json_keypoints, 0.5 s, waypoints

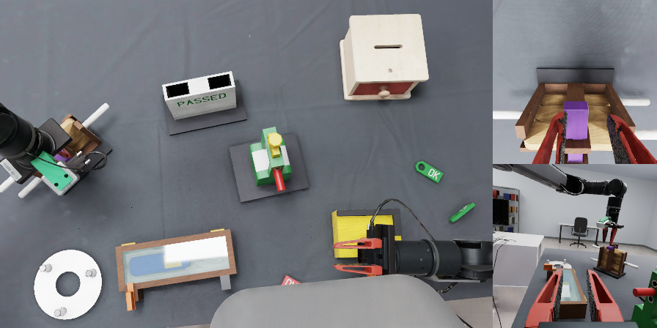R 197 -94 210, 12 98 14, 98 -14 11, 27. L 426 383 168, -1 1 -100, -62 79 1, 30. Camera 211 64 921, 22 -3 -98, -12 -99 0
{"right": {"points": [182.4, -211.6, 193.6, 173.9, -90.4, 207.2, 219.9, -96.8, 212.4]}, "left": {"points": [427.7, 382.1, 288.0, 411.0, 402.6, 168.3, 441.7, 363.4, 167.7]}}

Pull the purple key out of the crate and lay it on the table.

{"right": {"points": [182.4, -211.8, 193.5, 173.9, -90.6, 207.0, 219.9, -96.9, 212.3]}, "left": {"points": [440.1, 387.7, 288.8, 423.8, 408.0, 168.9, 456.4, 368.3, 168.7]}}
